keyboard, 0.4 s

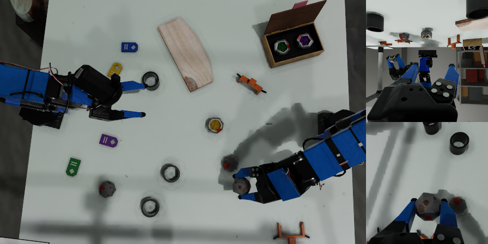R 124 628 -28, -47 84 -27, -23 18 96, 35. L -87 599 132, 89 44 -13, 13 1 99, 49. Camera 722, 0 99 16, 100 0 0

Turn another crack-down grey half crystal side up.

R> a11 r24 w14 k1 q3 j15 x35
